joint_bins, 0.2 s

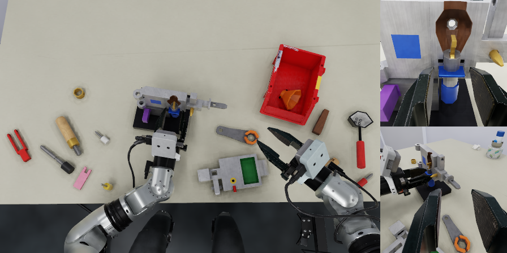R joints -51 -106 76 -18 92 -31 34, 297 -144 184, 61 79 -12, 79 -61 1, 30. L joints -31 28 -49 -11 -33 5 50, 361 49 86, 100 -9 -2, -9 -100 -1, 36. Camera 137 -6 823, 26 2 -97, 8 -100 0

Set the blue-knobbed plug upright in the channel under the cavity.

128 128 128 128 128 128 128 96 133 130 126 120 131 129 132 115
